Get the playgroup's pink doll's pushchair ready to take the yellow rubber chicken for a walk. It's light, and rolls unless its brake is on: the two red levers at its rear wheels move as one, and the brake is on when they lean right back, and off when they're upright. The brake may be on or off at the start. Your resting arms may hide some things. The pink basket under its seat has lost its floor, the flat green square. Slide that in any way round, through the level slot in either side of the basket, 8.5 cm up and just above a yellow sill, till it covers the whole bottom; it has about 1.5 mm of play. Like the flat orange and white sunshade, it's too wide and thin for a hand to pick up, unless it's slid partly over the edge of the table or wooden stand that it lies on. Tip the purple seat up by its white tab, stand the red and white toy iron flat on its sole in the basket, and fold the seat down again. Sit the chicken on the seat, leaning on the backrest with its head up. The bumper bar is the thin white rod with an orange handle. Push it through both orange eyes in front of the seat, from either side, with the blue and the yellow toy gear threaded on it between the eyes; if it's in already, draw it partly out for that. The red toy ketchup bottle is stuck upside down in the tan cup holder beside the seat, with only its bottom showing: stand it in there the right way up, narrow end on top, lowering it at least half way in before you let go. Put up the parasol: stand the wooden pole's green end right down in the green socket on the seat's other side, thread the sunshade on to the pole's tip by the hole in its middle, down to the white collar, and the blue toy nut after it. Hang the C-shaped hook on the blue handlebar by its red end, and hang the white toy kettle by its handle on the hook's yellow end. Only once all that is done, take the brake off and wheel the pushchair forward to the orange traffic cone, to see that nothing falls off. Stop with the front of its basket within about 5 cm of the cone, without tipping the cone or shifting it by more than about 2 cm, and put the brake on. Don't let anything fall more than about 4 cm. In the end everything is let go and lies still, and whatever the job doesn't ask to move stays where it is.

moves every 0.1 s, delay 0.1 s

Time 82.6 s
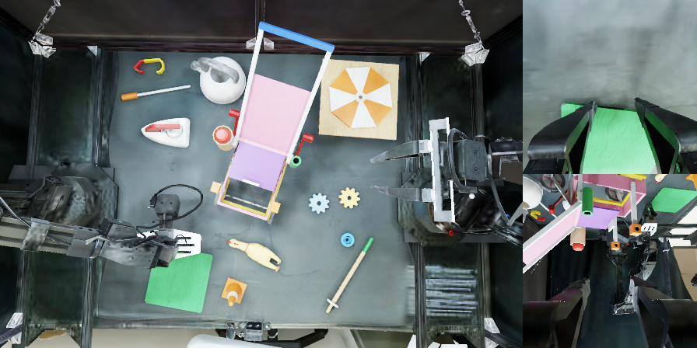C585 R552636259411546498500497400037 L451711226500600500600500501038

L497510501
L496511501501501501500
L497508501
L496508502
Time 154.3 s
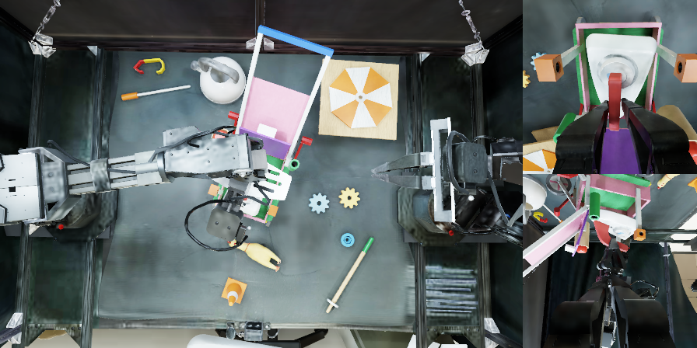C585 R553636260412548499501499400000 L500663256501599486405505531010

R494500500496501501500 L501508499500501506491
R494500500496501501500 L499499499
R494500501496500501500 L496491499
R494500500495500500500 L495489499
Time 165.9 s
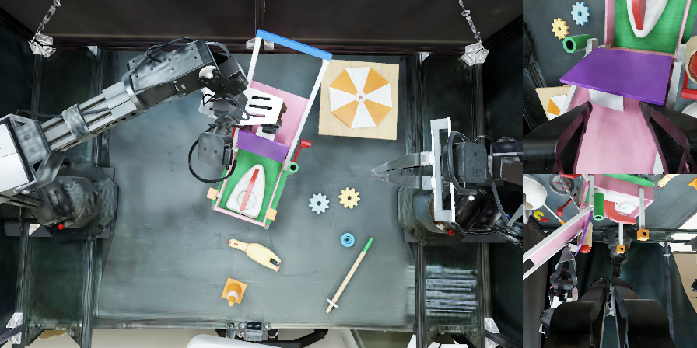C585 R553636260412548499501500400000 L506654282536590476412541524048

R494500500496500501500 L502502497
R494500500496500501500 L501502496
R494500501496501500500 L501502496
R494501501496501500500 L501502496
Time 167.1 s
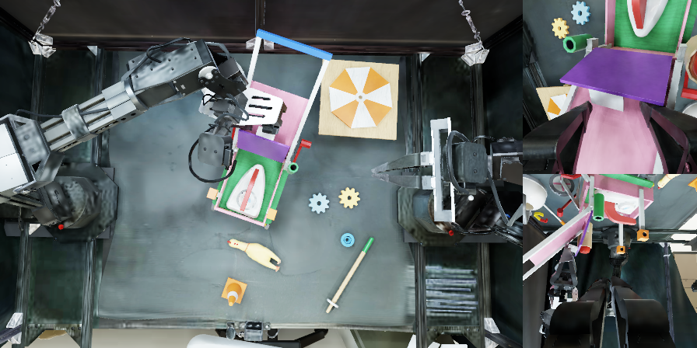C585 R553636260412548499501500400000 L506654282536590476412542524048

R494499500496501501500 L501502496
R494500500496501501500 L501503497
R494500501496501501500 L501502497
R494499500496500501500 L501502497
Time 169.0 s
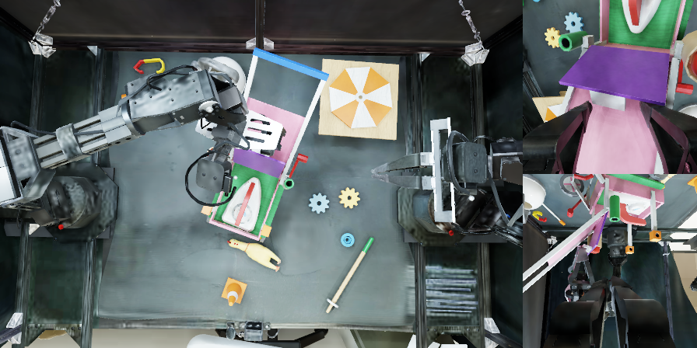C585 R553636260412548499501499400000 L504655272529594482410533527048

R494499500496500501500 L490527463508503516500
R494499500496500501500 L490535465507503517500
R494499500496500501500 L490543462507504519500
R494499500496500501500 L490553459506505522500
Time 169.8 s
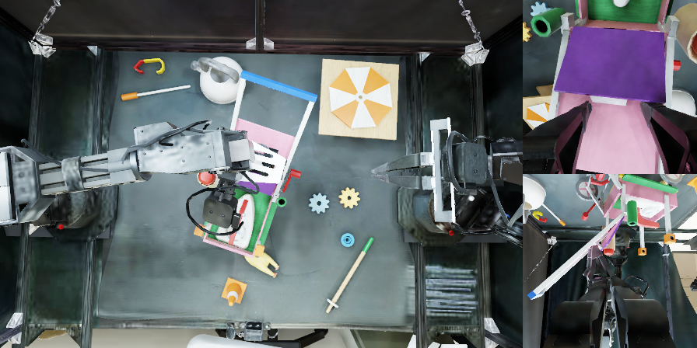C585 R553636260412548499501500400000 L501656267518598505405516527049

R494499500496501501500 L500500500500500500500
R494500500496500501500 L500504497
R494500499496500501500 L500505496
R494500500496500501500 L500505497
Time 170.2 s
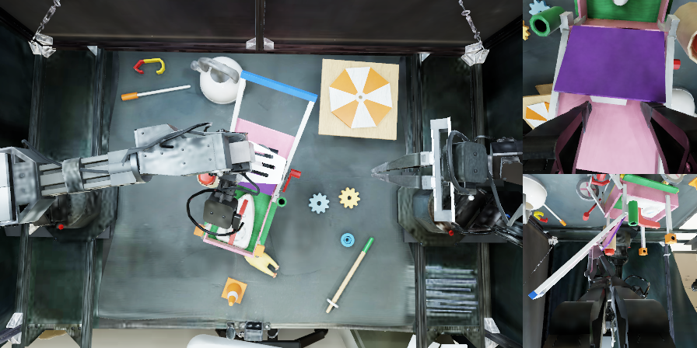C585 R553636260412548499501500400000 L501656267518598506405516527049

R494500500496500500500 L500504497
R494500500496501500500 L501504497
R495500500496501500500 L501504497
R494499500496500501500 L500504497
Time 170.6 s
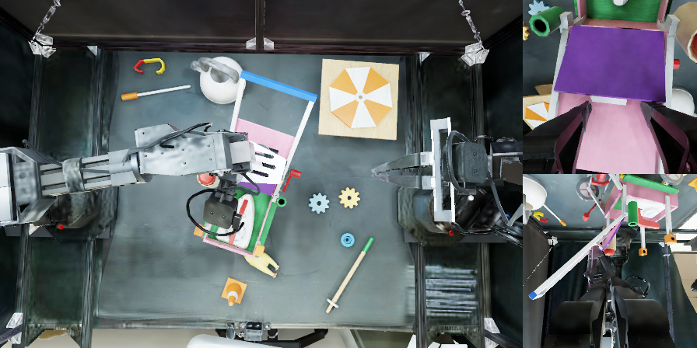C585 R553636260412548499500500400000 L501656267518598506405516527049

R494498500496500501500 L501505497
R494499499495500501500 L501504497
R494499500496500501500 L501503497
R494499501496501501500 L501504497
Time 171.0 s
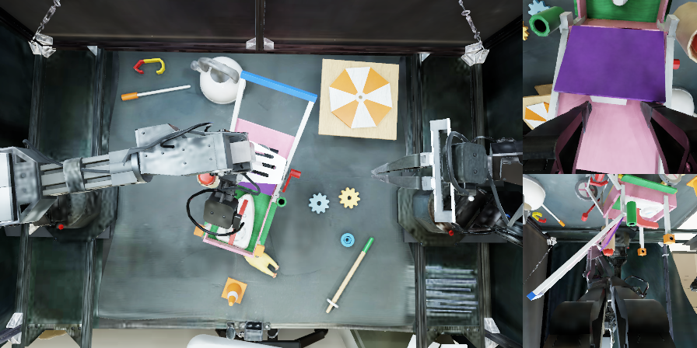C585 R553636259412548499501499400000 L501656267518598506405515527049

R494500501496501501500 L501504497
R494500501496501501500 L501504497
R494499501496501501500 L501504496
R494499501496501501500 L500504497
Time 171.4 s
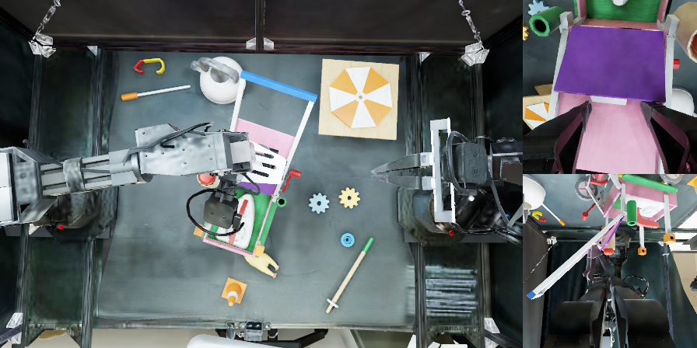C585 R553636259412548499501499400000 L501656267518598506405515527049

R481526501495505505538 L502487498
R467552501494508510538 L502472499
R465569499496510511528 L503455506496489497500
R470575500498513509508 L503446514492477492500
R476577503499515505500 L499448525486467487492
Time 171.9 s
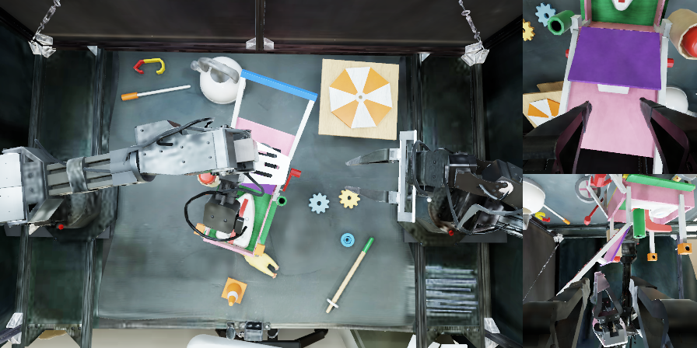C585 R544653260408539507492498400037 L502647266517599503403516521048

R480574505499516502500 L495451533483464484492
R487552504498511502500 L495467528488475488495
R488550500500509502500 L494468529486478486500
R486556498502508502500 L493469532480476482500
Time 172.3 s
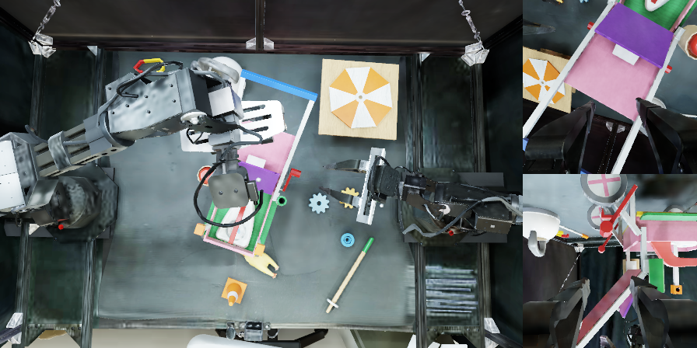C585 R539675261409536522476498403037 L502634274529596494405528483041

R477548500501507501500 L493464542478469478500
R472534506500505502500 L495463549480465477500
R472519509500503502500 L500472543479464483500
R473510510500502502500 L503479536476464488500
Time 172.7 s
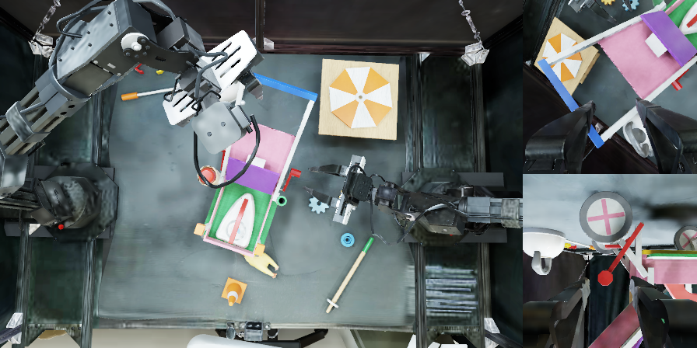C585 R532690261411535528470500405037 L501624288553584487427538443041

R482504508 L501491529471468494500
R490500505498502502500 L499498526467471498500
R497499503498502502500 L505512520470477500500
R499500503498502502500 L510521515474482501500
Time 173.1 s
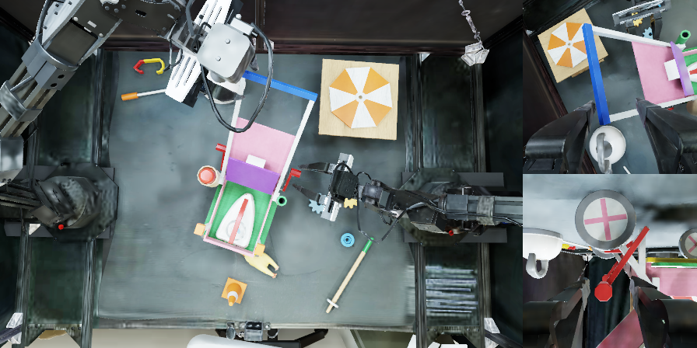C585 R527693262411535528470501405037 L501621297563575481457514411041

R499500503498502502500 L516522505485491500500
R500501503498502501500 L518521500493496500500
R500500503498502501500 L512512501498498499500
R500501503498503501500 L507505500
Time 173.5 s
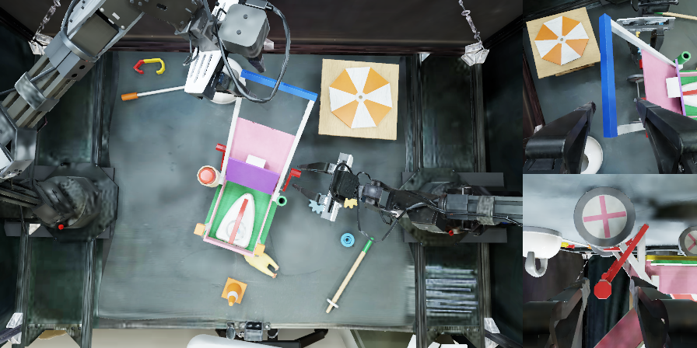C585 R527692262410534528470501404037 L505628299565572476467498406041

R500502503498502501500 L503498503
R500501502 L500495504500498499500
R500502502 L500494505
R500501503498502501500 L501494504
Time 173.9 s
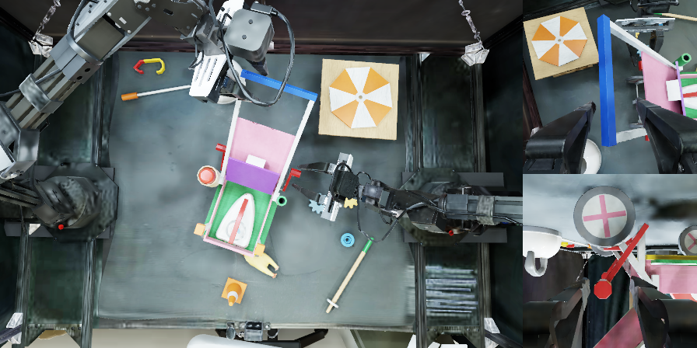C585 R527692262410533528471501404037 L506629298565572475467497406041

R500502503498503501500 L500494505
R501502502498503501500 L501494505
R501502502498502500500 L501494504
R500502501 L501494504
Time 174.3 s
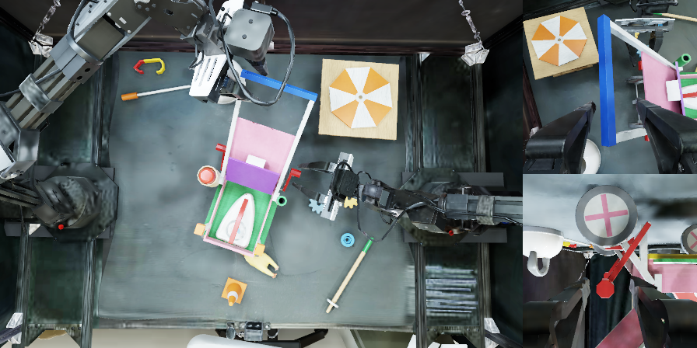C585 R527692263410533529469500405037 L506630298565572475467497406041

R500503501 L501494505
L501494505
L501494504
L500494505
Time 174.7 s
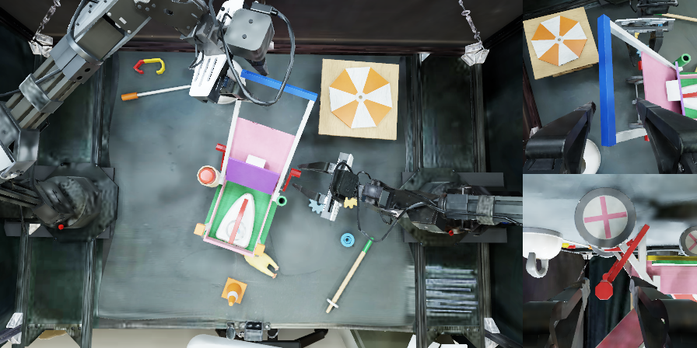C585 R527692263410534528470500405037 L506629298565572475467497406041

L500496504
L501496504
L500496504
L500496505
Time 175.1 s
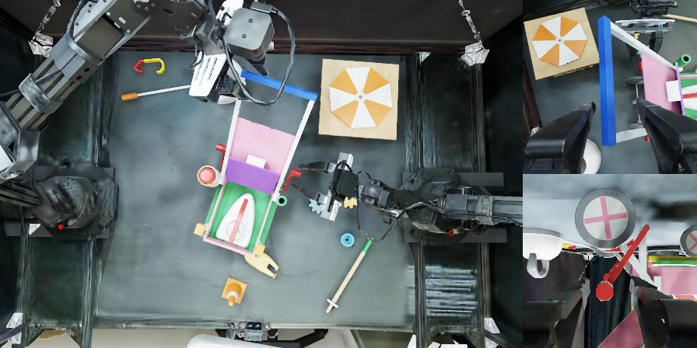C585 R527693263410534529469500405037 L506629298565572475467497406041

L500496505
L500496504
L501496503
L501496504
L500496505
L500496505
L500496504
L500496504
L500495504
L500496504
L500496504
R500497501500501501482 L499491508502498497473
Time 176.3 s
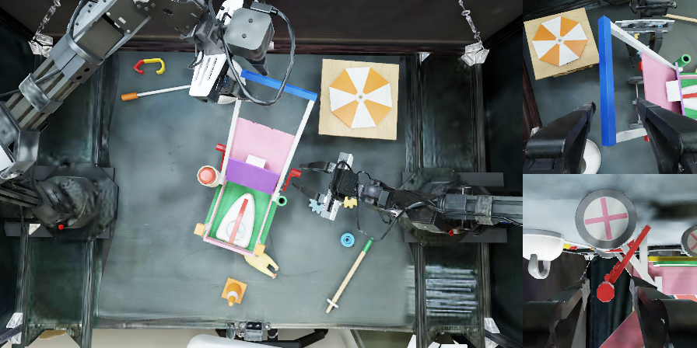C585 R527693263411534529469499405037 L506629298565572475467497406041

R501495501500500502482 L499487510503498496473
R501494504501500502489 L500489514502498496484
R502495507 L502492517502498496500
R506497514501499501500 L503494522501497497500
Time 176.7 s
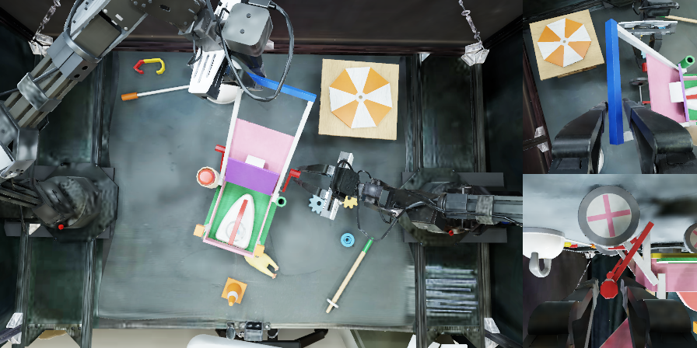C585 R527692264410533530468499405020 L506628300566571477468499405014

R508499519 L504496526501497498500
R511501525501498499500 L504496532501496499500
R513502527501497499500 L504496534501496499500
R512501531501497499500 L504497537501495499500
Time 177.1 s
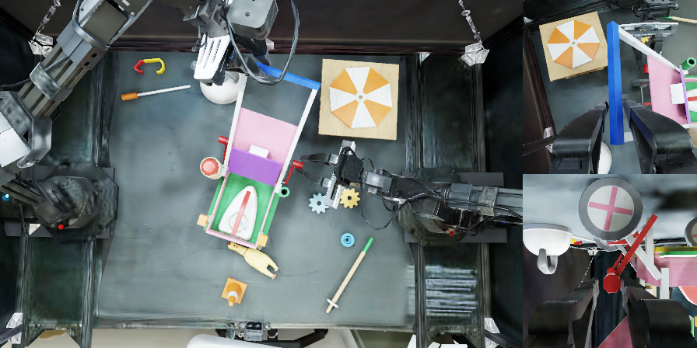C585 R528691271409531528469497405020 L509627306567571478469500405014

R511501532502497499500 L503497539501495499500
R509501529502497499500 L501496536500495499500
R508501526502497499500 L501496532501496499500
R506500520 L499495526501496498500
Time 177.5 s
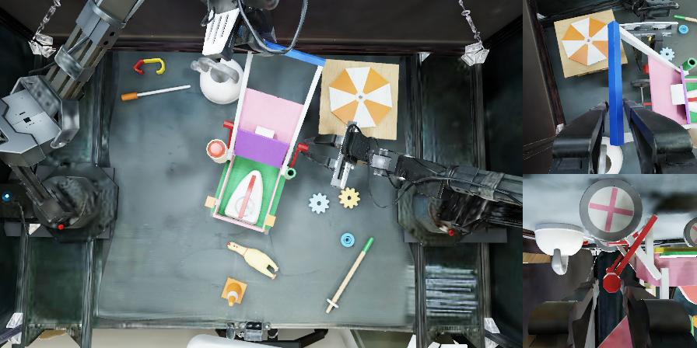C585 R532691281408531525473497404020 L511628315567571480472499404014

R504500514 L498496521501497498500
R502500508 L497495514501497498500
R500499505 L496494511
R501501502 L497496508501498499500
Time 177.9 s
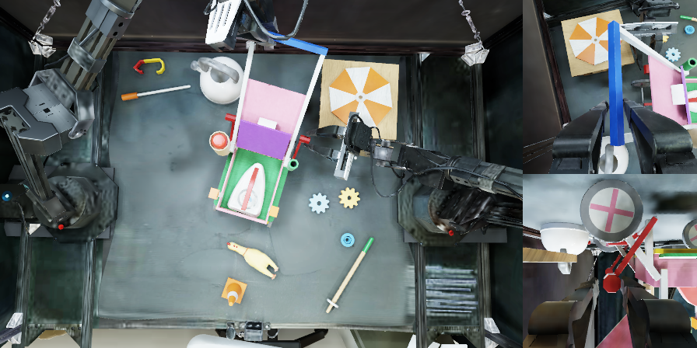C585 R533691284408531524474498403020 L512628319568571481473500404014

R503503501499500499500 L497498507500498500500
R502501502 L497498507
R502501501 L497497506
R502501501 L498497506
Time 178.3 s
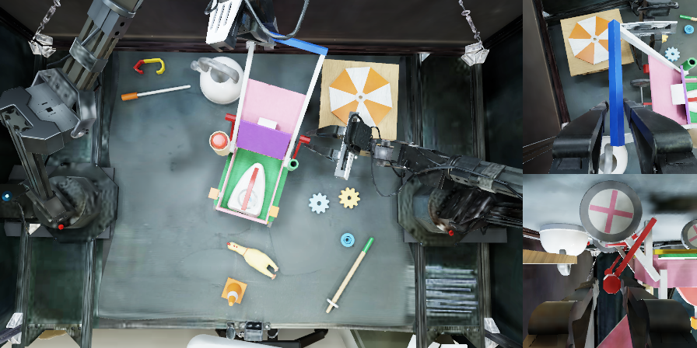C585 R533691284408532523475498403020 L512628319567571480473499404013

R502501502 L497497507
R502502502 L497496507
R502501501 L497496507
R502501502 L498497506
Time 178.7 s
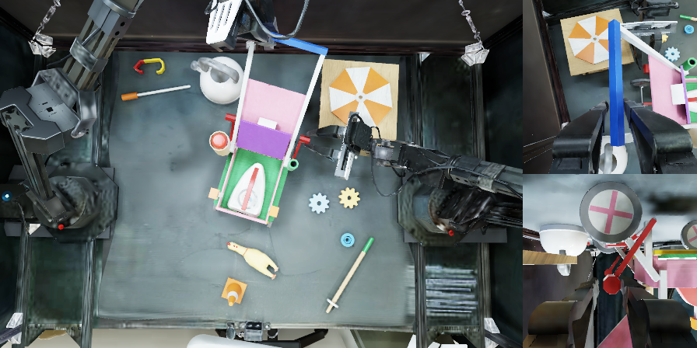C585 R533691284408532523475498403020 L512628319567571480473499404013

R502501502 L497496507
R501500502 L497496507
R501501501 L498496506
R502501502 L497496506
R502501502 L497497506
L497496506
R501500502 L497497506
L497497507
R502501502 L498496506
L497496506
R501501502 L498496506
R502501501 L497496506
R502501501 L497497506
L497496507
R501501502 L497496506
R501500502 L497496506
L497496506
R501501501 L497496506
R501500505 L497496506
R500499508501501501500 L497496506
R500498508 L497496506
R500499507 L497496506
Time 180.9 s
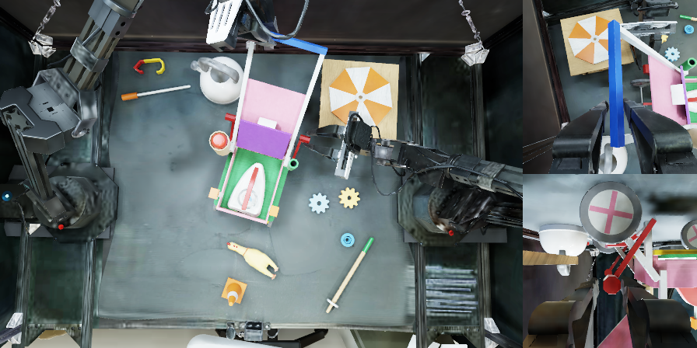C585 R533691285408531522476497403020 L512628319567571480473499404013

R502500505 L497496506
R503501503501501499500 L498496505
R502501502 L499497504
R502502502 L499498503
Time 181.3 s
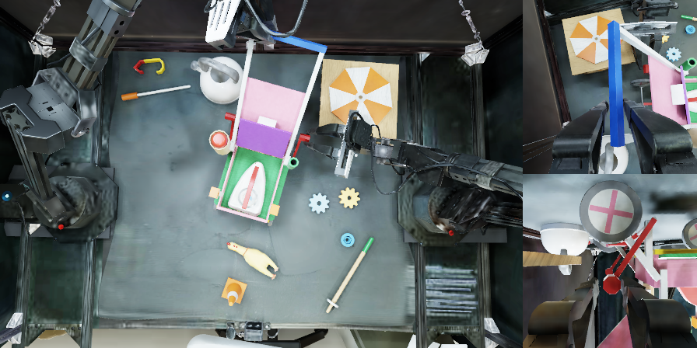C585 R533691285408531523475497403020 L511628320568571481474499404013

R501501501 L498498503
R502501501 L499499503
R502501501 L499499503
R502501501 L499499503
R502501501 L499499503
R502501501 L498499503
R502501501 L499499502
L498499503
L499499502
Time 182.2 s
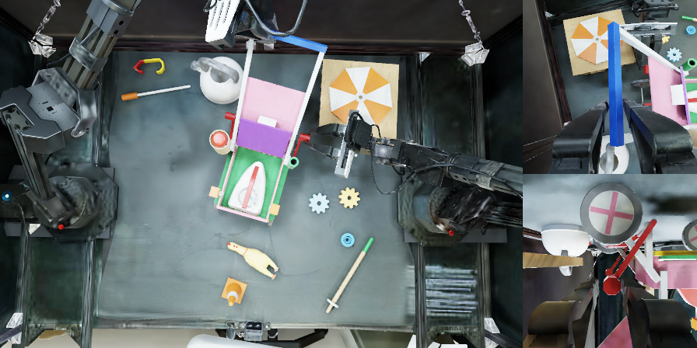C585 R533691286408531523475498403020 L511628320568571481474499403013

L499499502
L498499503
L499499502
L499499502
L499499502
L499499502
L499499502
L499500502
L499500502
L498499502
hold
L499499501
L498499502
L498499502
R499500500500500500518 L498499502500500500525
R499500500500500500518 L499500502500500500525
R499500499500500500511 L499499501500500500514
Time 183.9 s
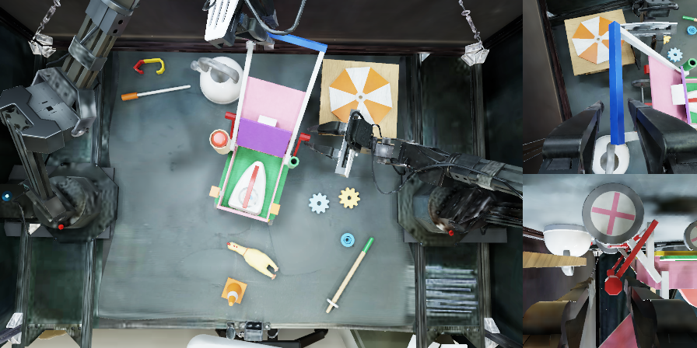C585 R534692286408531524474498403031 L511627321568571482474500403030

R498500497
R499500497 L501502499
R499501497 L501503499
R498500496 L501503499
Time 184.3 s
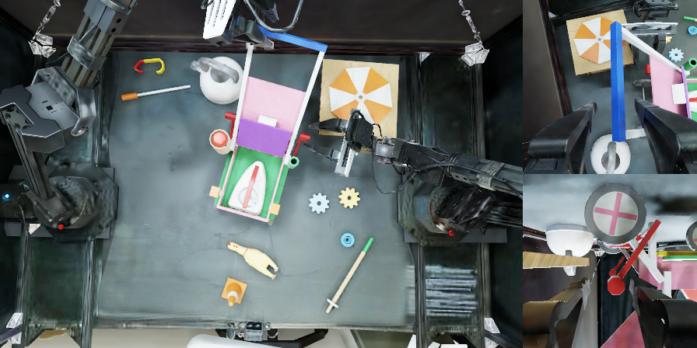C585 R534692287408531525473498404037 L511627321569571482475500403038

R513490491502497500500 L489489501
R528480486504495501500 L476475503501499501500
R519465480515485502500 L466464488503499505500
R503455476525475502500 L463460471505499508500
R489454471530468501500 L464462453506499512523
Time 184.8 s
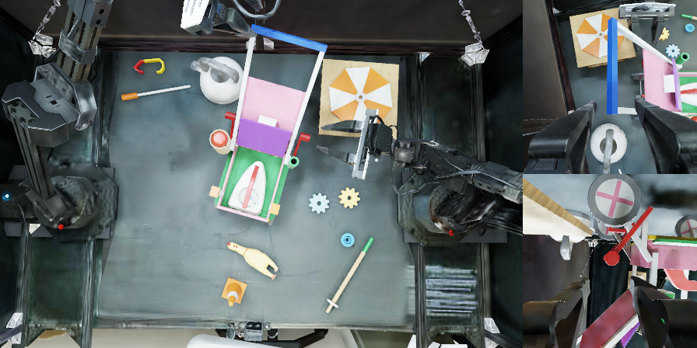C585 R540683283406528518483509402037 L502619321567573485477501403038

R483453473532467501500 L463461441508498513523
R487470484521479501500 L477473455506499508513
R492484492509490501500 L489486475503500504500
R495494498502496501500 L497497493
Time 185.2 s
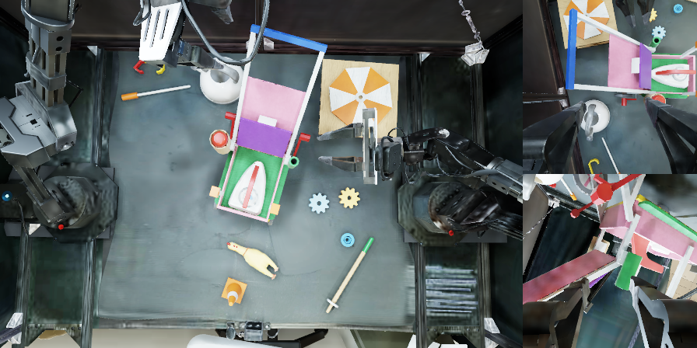C585 R537671277403524496513537408037 L493608306558581492479505402060

R496495500 L499499497
R496496501 L500499496
R496496501 L500499496
R496497501 L500498497
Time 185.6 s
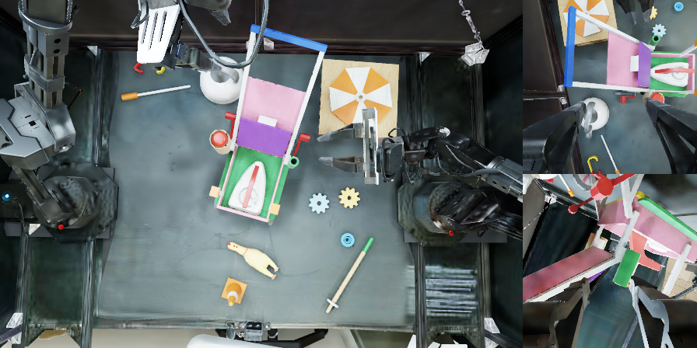C585 R537671277403524494515538409037 L492608305557582493480505402060

R495497500 L500499497
R496497500 L500498497
R496497501 L500499497
R495497500 L500499497
R496497501 L500498497
R495496500 L500499497
R495497501 L500498497
R495497501 L500499497
R495497501 L500498498
R496497501 L500499497
R496497501
R496497501 L501499498
R496497501 L500499498
R495497501 L501500498
R496497500 L501500498
R498497499 L501499498
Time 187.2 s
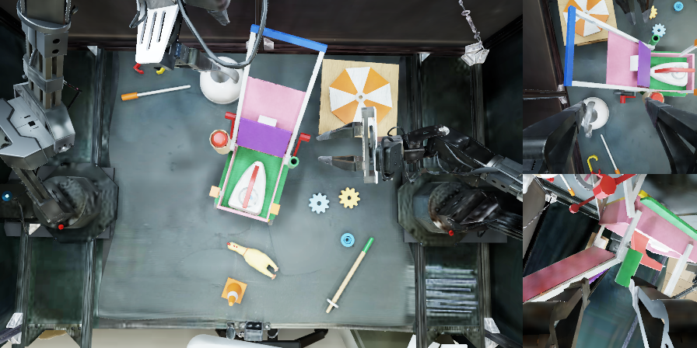C585 R536670277403524494515539409037 L492608305557582493480505402060

R498498499 L501500498
R498498499 L501499498
R498498498 L501500497
R494484517510510502500 L497500491
R494484517510510502500 L491505485
R491473526516516503500 L483511474499501501500
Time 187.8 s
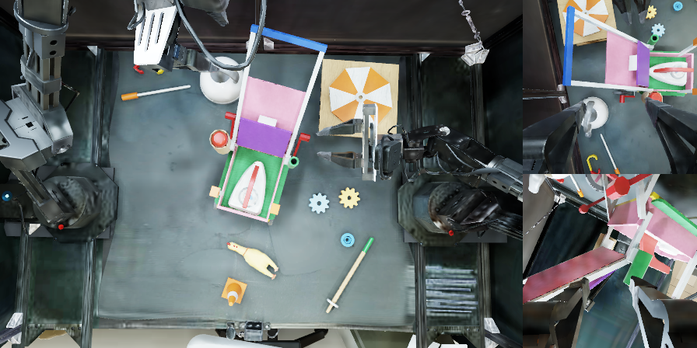C585 R536669281403523501510544411037 L491607304557582493480505402060

R494468532516522499500 L479519456498503504500
R498463537514528496500 L478525439497506508500
R503468527503528492500 L488531427496511513500
R506477516492526489500 L495533425496513517500
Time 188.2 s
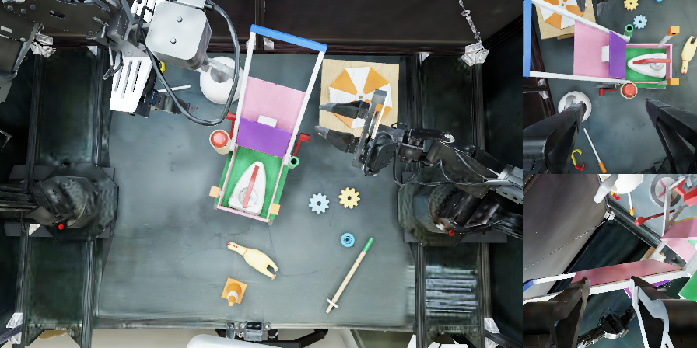C585 R535659293408524532489560421037 L484611288553584489476503403060

R504483504485523487500 L499539426497513521500
R501490496486513490500 L499529452498509515500
R499493490481512489500 L499532452499509517500
R496490487478514485500 L500540450500508519500
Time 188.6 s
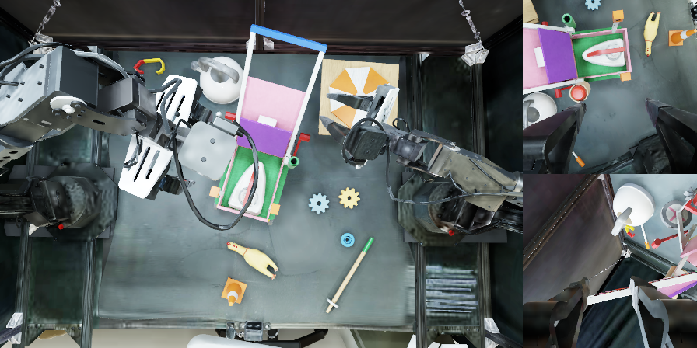C585 R537654295424543549477553418037 L484620265535592481463494407060

R492486481476515480500 L503550436502511522500
R489484476475512476500 L512562438503510521500
R487483473475509474500 L517567447505507519500
R484485472475503472500 L524573459506503515500
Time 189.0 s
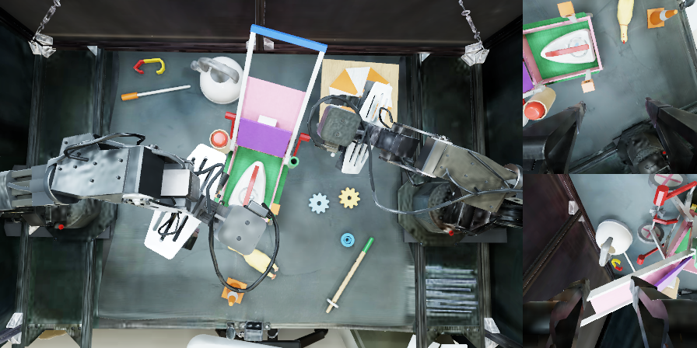C585 R535650288447573544473534410037 L486634244513597480456488411060

R482487472474499472500 L527576465507502512500
R479490473471495475500 L527576465509503510500
R477492475469493479500 L525575462511504509500
R477496488466498486500 L523572457511506506500
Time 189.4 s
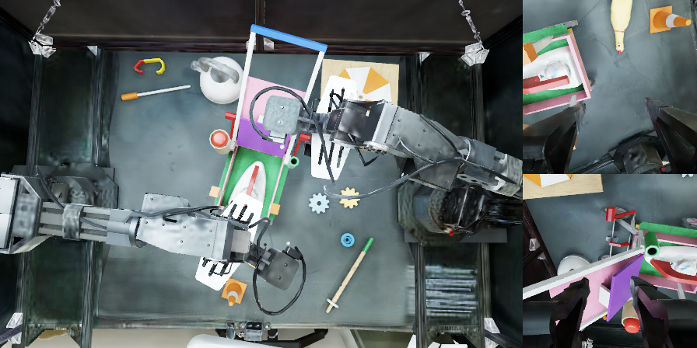C585 R528645279476596514483510402037 L495658230501599489455491411060

R477499500464503491500 L522567454511508502500
R481506510467508495500 L521572462508507501500
R484511513470510497500 L520578470505505500500
R492511504482506500500 L517576482503502500500
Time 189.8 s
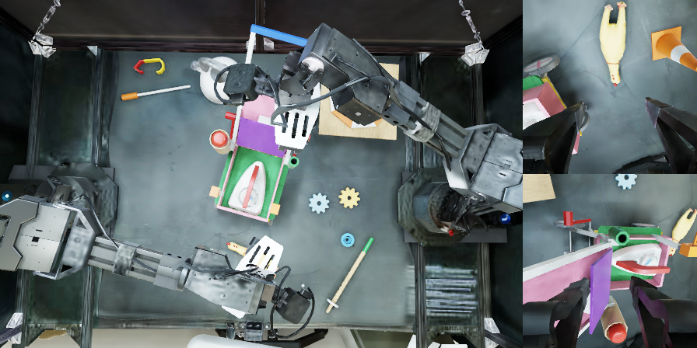C585 R520648279488596474477472407037 L502680215499600499447499415060

R498508495492502501500 L513571490502501500500
R501500490 L506555496
R502495491 L501542498
R502492493 L498525500
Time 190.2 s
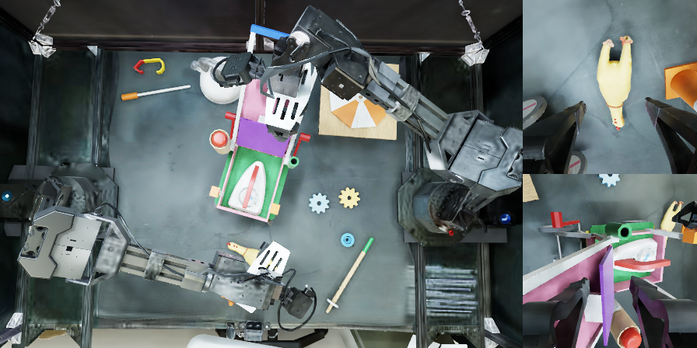C585 R518653281487592463471461413037 L507700211501600500447501415060

R501493495 L496515501
R502492495 L497509501
R502492495 L498507501
R503491494 L497507501
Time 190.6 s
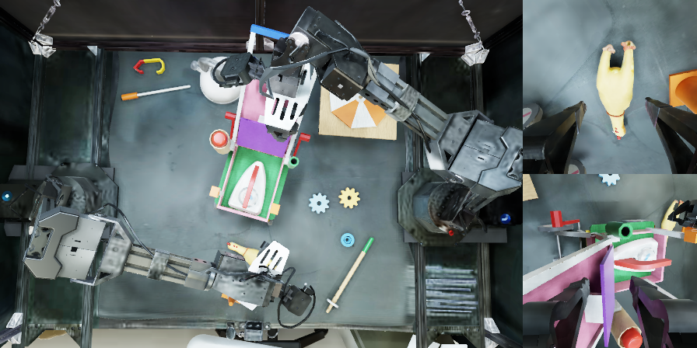C585 R518653281487592463471461413037 L507703211501600500447501415060

R502491495 L498506501
R503491494 L498506500
R503491494 L499505501
R503490494 L498506500
R503491494 L499505501
R503491495 L498506500
R502491495 L498506501
R502491495 L498506501
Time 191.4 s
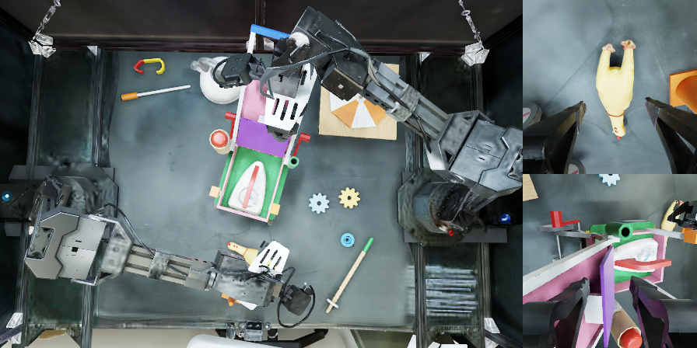C585 R518654281487592463471461413037 L507703211501600500447501415060

R502491495 L499505501
R502492495 L499505500
R502492495 L498506501
R502492495 L499506501
R502492495 L498506501
R502491495 L499505500
R502493496 L499505501
R501495496 L499506501
R501495496 L499505501
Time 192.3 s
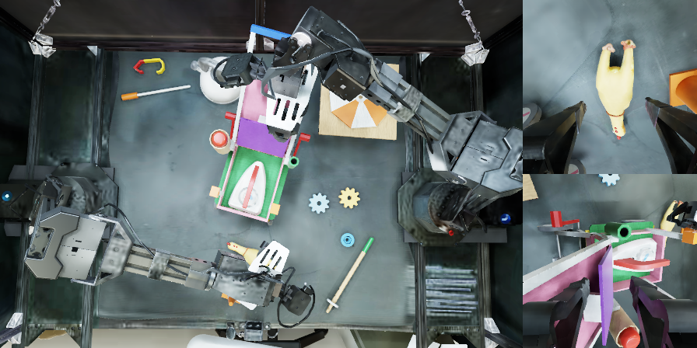C585 R518653281486592463472461412037 L507703211501600500447501415060

R501495496 L498506501
R501495496 L499505500
R501495496 L499506501
R502495497 L499505500
R501496497 L499505501
R501497497 L499505501
R501497497 L498506500
R501496498 L499506501
R502504492 L499505501
R502511487 L498505500
R501510488 L499505501
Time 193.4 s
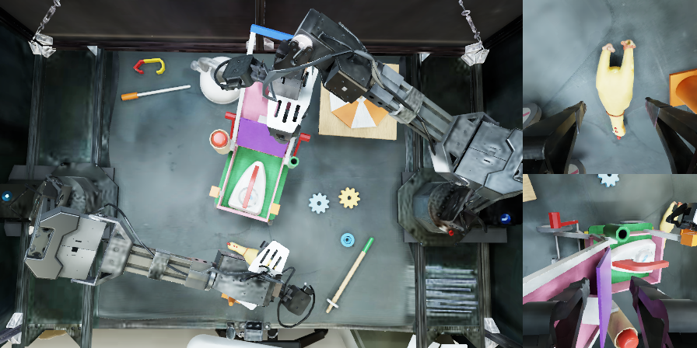C585 R519654280486592463472461412037 L507703211501600500447501415060

R501506492 L498506501
R498496489 L499506501
R495489485502500502500 L499506501
R492487477503500501500 L499506500
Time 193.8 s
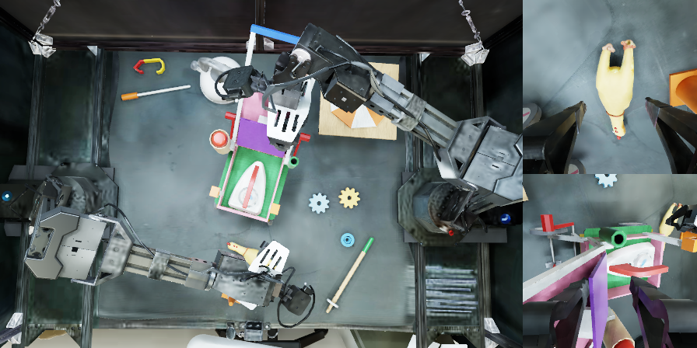C585 R518656277486592463473461412037 L507703211501600500447501415060

R491488472503500501500 L499505499
R491494469505499500500 L499505501
R492498470506499499500 L499505500
R494503473506500499500 L499506500
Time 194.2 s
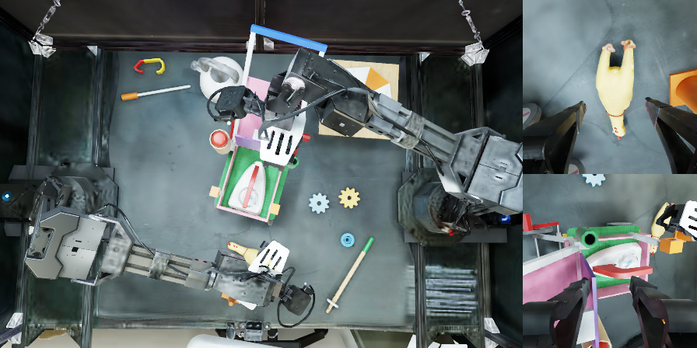C585 R515654268487594467473465410037 L507703211501600500447501415060

R495506478505500499500 L498506501
R497503487504501499500 L499505501
R499500495 L499505501
R500501500 L498505500
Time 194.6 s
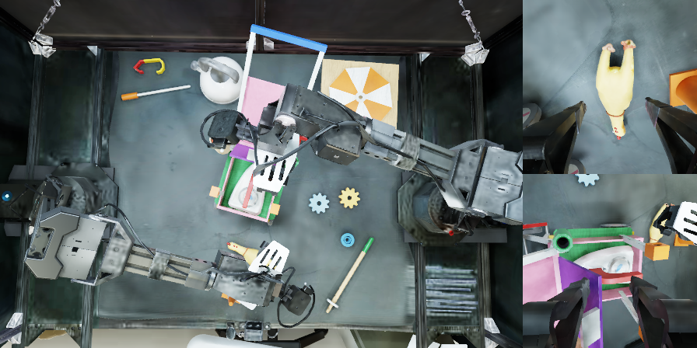C585 R514656261489595472473470409037 L507703211501600500447501415060

R499502503 L499505500
R499502502 L499505500
R499502502 L499505501
R500502502 L499505500
